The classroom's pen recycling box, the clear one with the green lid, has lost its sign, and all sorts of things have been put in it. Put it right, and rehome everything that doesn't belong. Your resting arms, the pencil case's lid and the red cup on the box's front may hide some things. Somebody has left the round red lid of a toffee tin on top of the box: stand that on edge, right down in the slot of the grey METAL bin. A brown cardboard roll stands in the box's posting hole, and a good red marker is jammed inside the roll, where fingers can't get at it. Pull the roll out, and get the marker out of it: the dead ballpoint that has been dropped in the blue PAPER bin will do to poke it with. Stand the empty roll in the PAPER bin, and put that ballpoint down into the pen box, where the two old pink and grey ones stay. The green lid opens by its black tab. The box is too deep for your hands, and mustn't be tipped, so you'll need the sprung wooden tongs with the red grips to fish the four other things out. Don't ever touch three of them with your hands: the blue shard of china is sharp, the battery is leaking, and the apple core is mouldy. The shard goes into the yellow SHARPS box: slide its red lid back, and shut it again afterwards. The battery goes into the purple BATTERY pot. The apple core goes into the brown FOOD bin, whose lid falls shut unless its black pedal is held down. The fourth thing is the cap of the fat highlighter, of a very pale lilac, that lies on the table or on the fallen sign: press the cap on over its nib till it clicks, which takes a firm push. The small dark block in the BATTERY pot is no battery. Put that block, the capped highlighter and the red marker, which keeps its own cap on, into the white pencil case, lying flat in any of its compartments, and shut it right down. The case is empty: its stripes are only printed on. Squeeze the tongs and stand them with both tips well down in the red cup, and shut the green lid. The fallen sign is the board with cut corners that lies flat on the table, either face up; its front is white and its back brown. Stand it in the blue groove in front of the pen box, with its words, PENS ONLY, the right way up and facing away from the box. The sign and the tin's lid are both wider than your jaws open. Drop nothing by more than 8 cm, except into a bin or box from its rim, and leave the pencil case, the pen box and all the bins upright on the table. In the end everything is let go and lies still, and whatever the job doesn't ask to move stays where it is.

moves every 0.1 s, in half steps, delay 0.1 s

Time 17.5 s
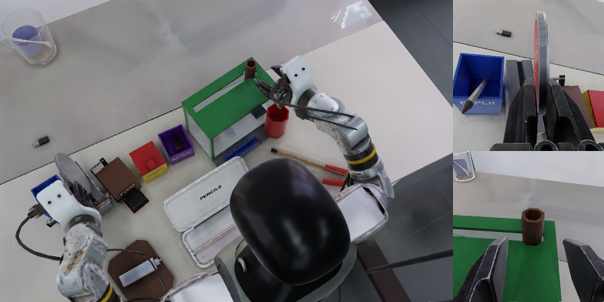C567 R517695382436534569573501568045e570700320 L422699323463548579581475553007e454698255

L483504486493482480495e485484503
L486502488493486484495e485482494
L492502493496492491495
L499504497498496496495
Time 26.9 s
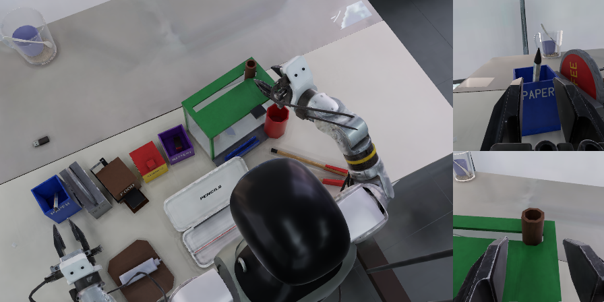C567 R517695382436534569573501568045e570700320 L416709306454484587588508547024e474706243

L499502495
L500500496
L500502496
hold
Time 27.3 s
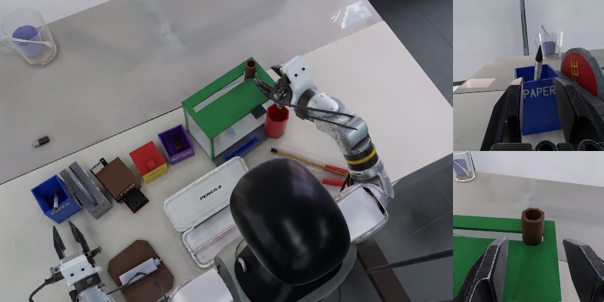C567 R517695382436534569573501568045e570700320 L416709305454483587588508547024e474707244

hold
hold
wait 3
R488508514 L491496516
R477512524 L486494529
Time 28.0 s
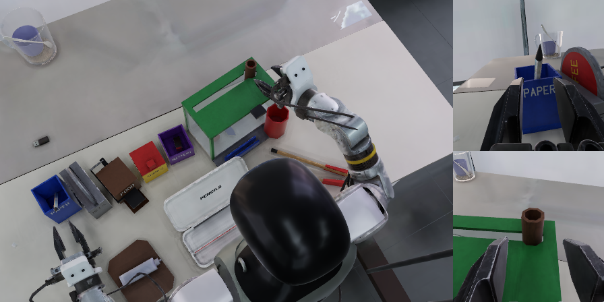C567 R517695382436534569573501568045e570700320 L415709305454483587588509548024e474707244

R472514528 L483494534
R478512522 L489498531
R481508517 L489498526
R483504513 L491498523
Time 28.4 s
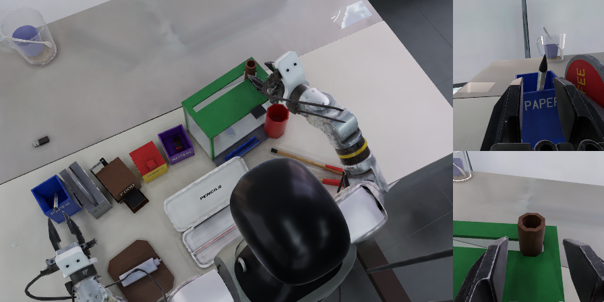C567 R513697387436535569574501567045e568700323 L413708309453482587587508548024e472707247

R483504513 L492498521
R484502512 L493498519
R484502512 L493498519
R484500512 L492496521
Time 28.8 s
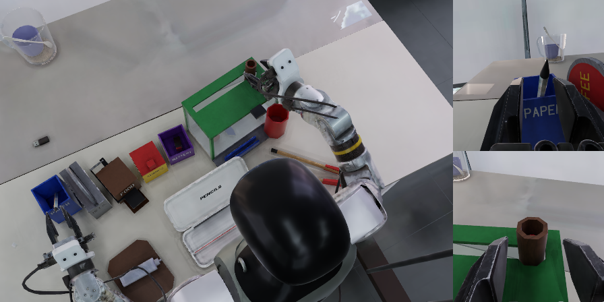C567 R511699389437535569574501567045e566699324 L411708312453483587587508548024e470707249

R488500509 L494496518
R491498504 L497498512
R495494501 L500498507
R493492500 L502498508
